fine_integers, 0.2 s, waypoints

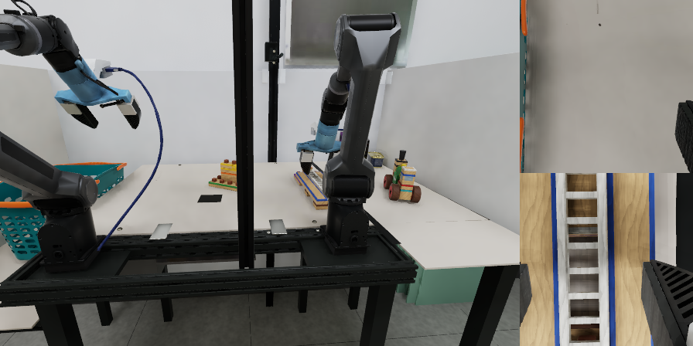R 298 -319 68, 40 0 -92, 0 -100 0, 59. L 219 272 237, 67 -7 -74, -9 -100 1, 95. Camera -494 -54 318, 95 -8 -31, -9 -100 0
29798,-31914,6820,30753,-19,6394,5949,21850,27195,23657,28900,-1333,11148,9500

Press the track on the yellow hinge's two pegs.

30003,-31656,6143,30748,205,6495,6080,21852,27209,23680,28901,-1335,11153,9554
